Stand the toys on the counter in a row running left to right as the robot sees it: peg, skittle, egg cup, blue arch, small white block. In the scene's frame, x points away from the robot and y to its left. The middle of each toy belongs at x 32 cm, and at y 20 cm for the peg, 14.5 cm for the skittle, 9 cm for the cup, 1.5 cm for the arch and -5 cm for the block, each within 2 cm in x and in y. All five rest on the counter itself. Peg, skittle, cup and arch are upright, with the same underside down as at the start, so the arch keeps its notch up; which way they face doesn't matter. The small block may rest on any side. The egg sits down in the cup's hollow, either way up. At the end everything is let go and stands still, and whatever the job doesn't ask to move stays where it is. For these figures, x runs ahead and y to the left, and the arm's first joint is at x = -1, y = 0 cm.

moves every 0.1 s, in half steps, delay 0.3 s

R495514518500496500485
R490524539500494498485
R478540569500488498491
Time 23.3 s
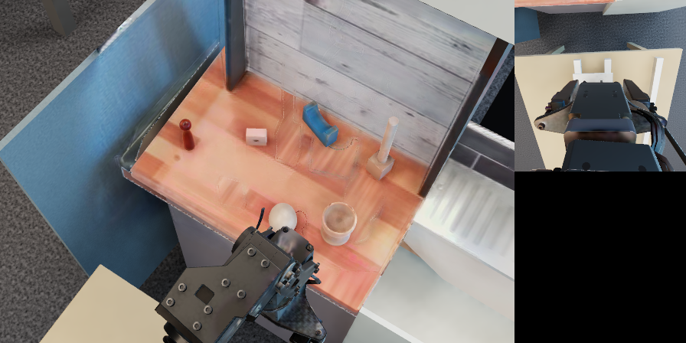C565 R507656284508600500420507560053

R469554590500480500500
R458560605500474502500
R452558613500474502500
R448562615500472502500
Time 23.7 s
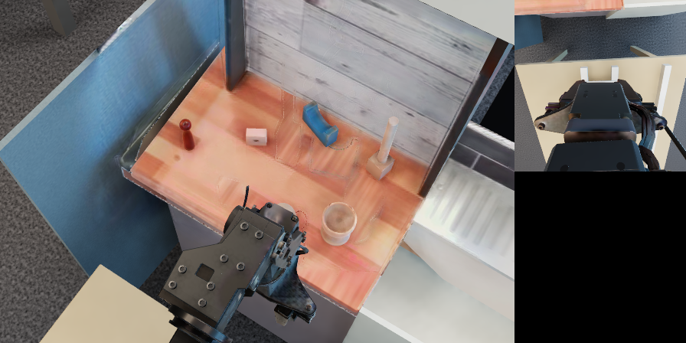C565 R504662293508600501420506559039

R450562613500474502500
R450562613500474502500
R450564611500472502500
R450564613500472502500
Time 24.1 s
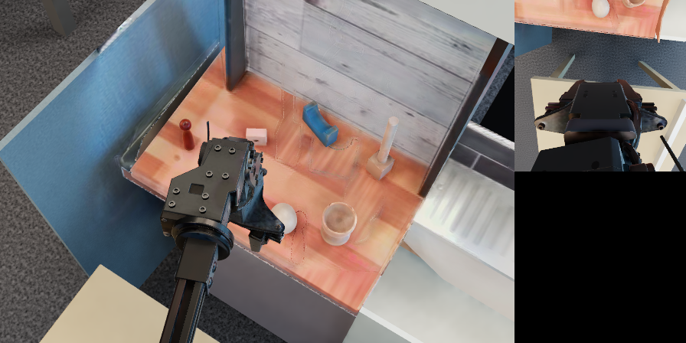C565 R497674315507600502411505545039

R452564613500474502500
R450564613500474502500
R450566611502476502500
R452564601502476500500
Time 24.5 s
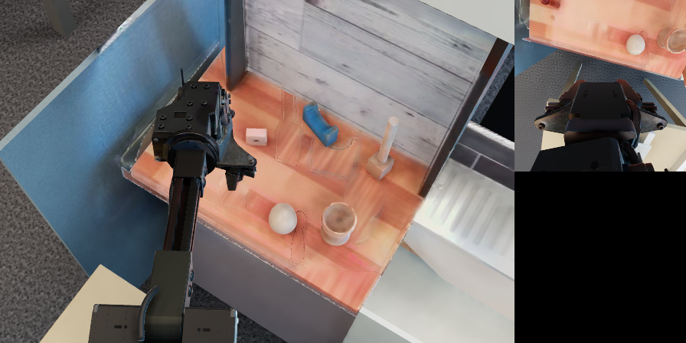C565 R489686337505600502405504531039

R455560593500478500500
R466544568500484500500
R473532548500488500500
R481514521500492500500
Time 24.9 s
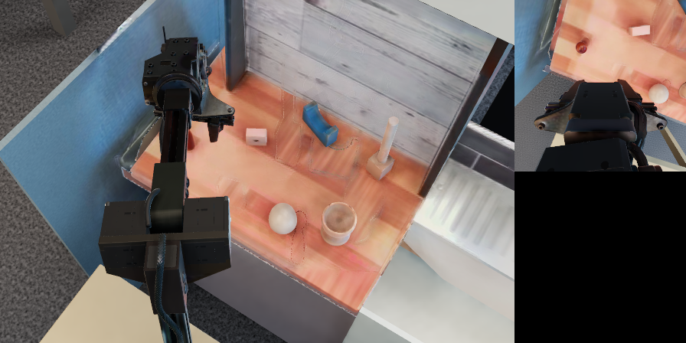C565 R482699358503600503401503517039

R488502509
R488494503
R490494503
R490494503
